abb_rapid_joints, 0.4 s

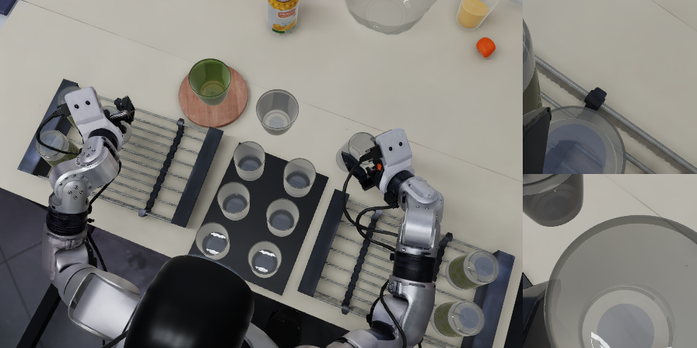R joints -55 -43 18 21 33 44 47, 409 -110 123, 50 70 -50, 76 -64 -14, 60. L joints -13 42 30 -20 -92 53 64, 314 343 130, 75 41 -52, 58 -79 21, 65. Camera 41 -69 1020, 27 11 -95, 38 -93 0
T_ROB_R: MoveAbsJ [-55.1,-43.2,17.8,20.6,32.6,43.8,47.1], vmax, fine, tool0;
T_ROB_R: g_MoveTo 59.7;
T_ROB_L: MoveAbsJ [-13.3,42.1,30.3,-20.5,-91.6,52.9,64.1], vmax, fine, tool0;
T_ROB_L: g_MoveTo 64.7;

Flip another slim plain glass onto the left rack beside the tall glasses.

T_ROB_R: MoveAbsJ [-48.3,-40.1,9.8,20.1,39.2,38.6,48.8], vmax, fine, tool0;
T_ROB_R: g_MoveTo 19.2;
T_ROB_L: MoveAbsJ [-7.8,34.8,32.1,-24.4,-88.1,49.4,41.6], vmax, fine, tool0;
T_ROB_L: g_MoveTo 73.2;
